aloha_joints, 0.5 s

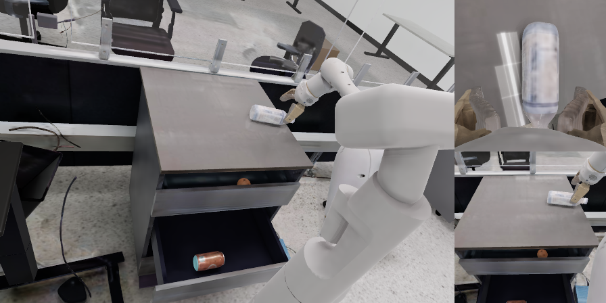R joints 7 29 -4 51 16 80 -77, 668 -220 94, 31 29 -90, 94 -21 26, 107. Camera -208 510 700, 65 -41 -64, -29 -91 29
[0.119, 0.504, -0.068, 0.888, 0.271, 1.399, -1.339, 0.60]

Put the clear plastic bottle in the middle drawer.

[0.127, 0.530, -0.082, 0.851, 0.272, 1.401, -1.342, 0.61]
